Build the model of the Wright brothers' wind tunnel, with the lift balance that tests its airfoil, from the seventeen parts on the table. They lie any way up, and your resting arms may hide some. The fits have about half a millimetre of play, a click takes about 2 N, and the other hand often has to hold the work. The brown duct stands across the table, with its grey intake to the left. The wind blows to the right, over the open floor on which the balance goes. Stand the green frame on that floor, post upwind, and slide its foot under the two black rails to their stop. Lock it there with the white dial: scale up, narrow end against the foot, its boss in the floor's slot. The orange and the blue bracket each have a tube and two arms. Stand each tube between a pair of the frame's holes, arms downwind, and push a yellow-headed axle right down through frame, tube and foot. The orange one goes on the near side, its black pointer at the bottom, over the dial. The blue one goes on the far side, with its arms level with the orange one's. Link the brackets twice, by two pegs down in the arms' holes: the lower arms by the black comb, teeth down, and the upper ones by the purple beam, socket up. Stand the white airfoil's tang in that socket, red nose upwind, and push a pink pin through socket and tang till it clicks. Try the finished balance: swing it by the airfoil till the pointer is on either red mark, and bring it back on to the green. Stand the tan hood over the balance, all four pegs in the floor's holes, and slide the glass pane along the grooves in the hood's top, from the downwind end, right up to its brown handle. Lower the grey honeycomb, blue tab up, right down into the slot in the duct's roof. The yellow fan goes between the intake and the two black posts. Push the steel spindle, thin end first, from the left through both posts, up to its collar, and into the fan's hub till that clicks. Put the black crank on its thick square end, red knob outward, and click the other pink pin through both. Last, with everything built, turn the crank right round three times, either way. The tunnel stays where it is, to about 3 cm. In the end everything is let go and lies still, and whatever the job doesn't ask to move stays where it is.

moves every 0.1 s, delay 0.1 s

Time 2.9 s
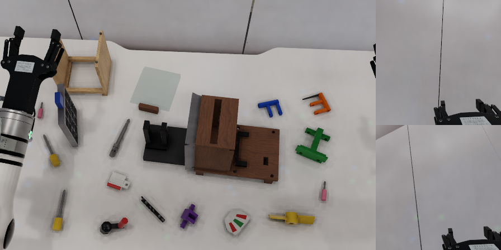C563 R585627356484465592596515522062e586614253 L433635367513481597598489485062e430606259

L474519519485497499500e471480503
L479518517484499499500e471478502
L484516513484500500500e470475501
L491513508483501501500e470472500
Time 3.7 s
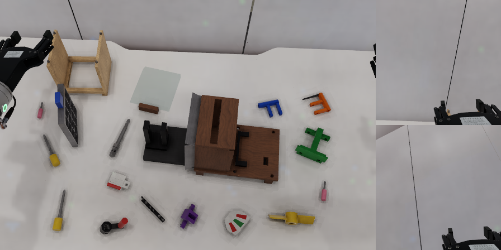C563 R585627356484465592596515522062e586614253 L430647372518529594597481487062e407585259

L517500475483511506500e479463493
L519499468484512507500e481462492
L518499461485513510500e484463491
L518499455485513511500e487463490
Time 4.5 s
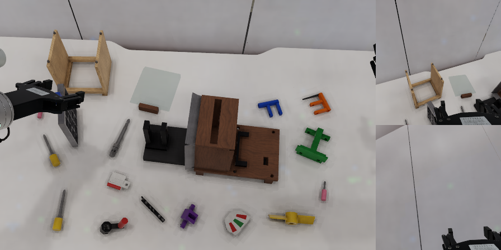C563 R585627356484465592596515522062e586614253 L449648338536572559589492456062e397557252

L499501449489512512500e498474491
L497500454491511512500e499477492
L495500460492508510500e500480493
L494500468494507508500e501484494
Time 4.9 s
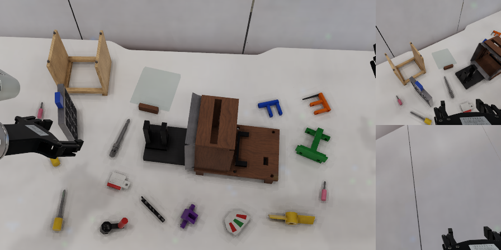C563 R585627356484465592596515522062e586614253 L450648318532585542582498443062e396547249

L494500477496505506500e501488495
L496500486498503504500e500493497
L498499495e500497498
L499500499
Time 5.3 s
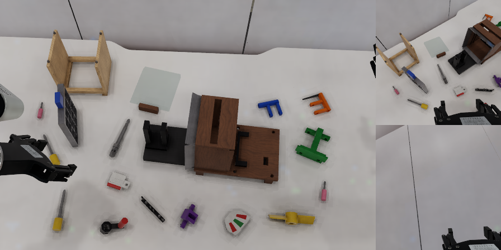C563 R585627356484465592596515522062e586614253 L449648312529588537579500439062e396544248

hold
hold
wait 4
R496504493495493500500
R493508487491487499500
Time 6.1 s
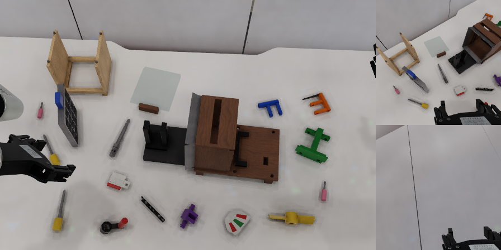C563 R583627356479467592595517528062e587615249 L448648312528588537579501439062e396544248

R497512479489487496500
R497513480488487495500
R497511480489487492500
R496511480489487491500
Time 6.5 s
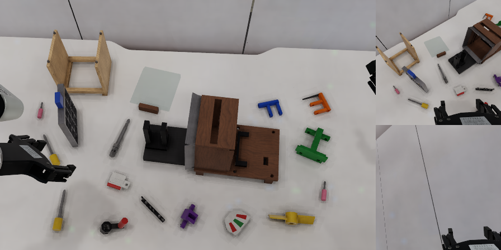C563 R580632348458484590588517544062e595616236 L448648312528588537579501439062e396544248

R496511480489488491500
R495512480489488490500
R494512479489488488500
R495511479490489487500
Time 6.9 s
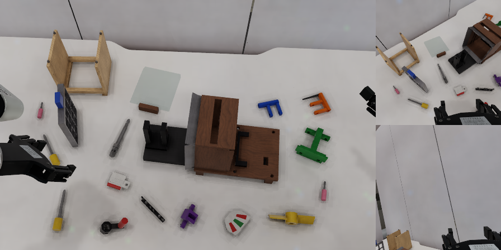C563 R577636339442505581581515557062e606611229 L448648312528588537579501439062e396544248

R495512478489491486500
R495512479489492486500
R495511479489494485500
R495512479489495484500
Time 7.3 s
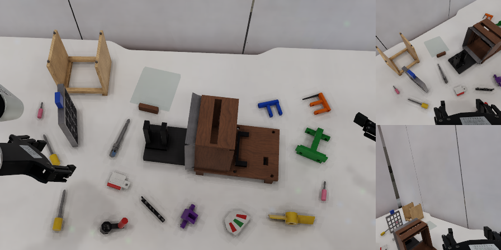C563 R573641331436529571576510564062e616602224 L448648312528588537579501439062e396544248

R495511478489496484500
R496511479488497484500e529460494
R496510480488498484500e530453503
R497509482488499483500
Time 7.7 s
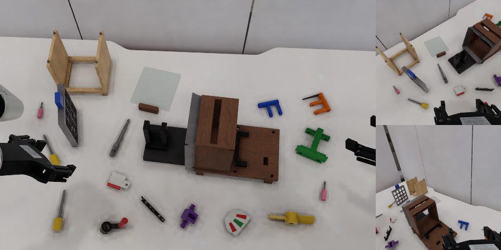C563 R570646321442555561575507565062e626587222 L448648312528588537579501439062e396544248

R497506484489499483500
R498504486490499484500
R500500494496498489500
R499499496497498491500
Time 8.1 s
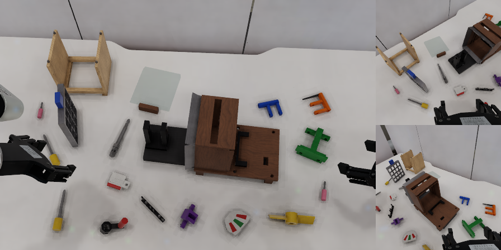C563 R569649315455573552577502564062e633569231 L448648312528588537579501439062e396544248

R497505491492502492500
R496503492494500491500
R498501496497499494500
R497501496497499496500
